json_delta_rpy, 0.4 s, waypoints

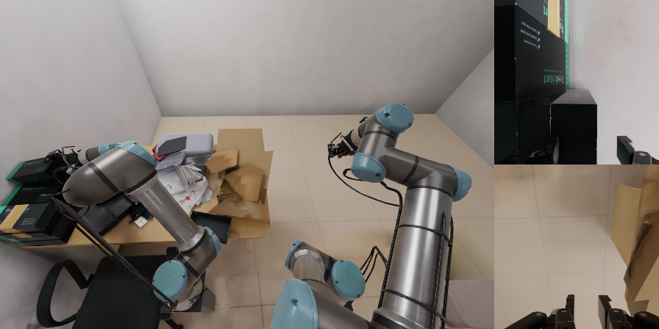R 397 -308 426, 43 2 -90, 0 100 2, 28. L 457 936 282, -6 97 -24, -2 24 97, 63. Camera -120 53 987, 64 -1 -77, -1 -100 1

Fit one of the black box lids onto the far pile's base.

{"right": {"position": {"x": 42.6, "y": 164.6, "z": -10.9}, "rotation": {"roll": 0.4, "pitch": 10.5, "yaw": -2.2}}, "left": {"position": {"x": 7.7, "y": 8.9, "z": -13.3}, "rotation": {"roll": -22.0, "pitch": -1.2, "yaw": 0.5}}}
